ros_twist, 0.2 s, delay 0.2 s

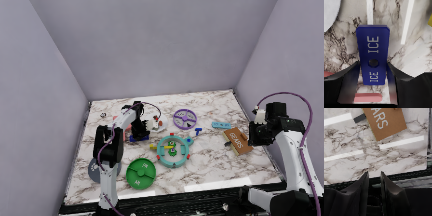R 220 -372 204, 41 -8 -91, -17 -98 0, 20. L 409 183 35, -2 -24 -97, -100 -5 3, 44. Camera -100 73 882, 65 -4 -76, -9 -100 -2

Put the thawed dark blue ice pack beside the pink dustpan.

right_twist: {linear: {x: 0.000, y: 0.000, z: 0.000}, angular: {x: 0.00, y: 0.00, z: 0.00}}
right_gripper: {position: 0.020}
left_twist: {linear: {x: 0.000, y: -0.002, z: 0.001}, angular: {x: -0.01, y: 0.01, z: 0.01}}
left_gripper: {position: 0.031}
